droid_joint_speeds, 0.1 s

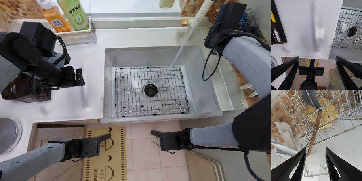R joints -12 96 72 -21 80 -107, 328 -488 261, -8 -99 -12, 88 -13 46, 51. L joints -6 83 73 -76 -1 -12, 256 228 156, 7 1 -100, 11 -99 0, 96. Camera 77 -12 583, 31 -5 -95, -7 -100 3

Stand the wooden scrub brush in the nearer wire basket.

[0.30, -0.46, -0.37, -0.12, -0.18, 0.01, 0.41, 0.00, 0.00, 0.00, 0.00, 0.00, 0.00, 0.02]
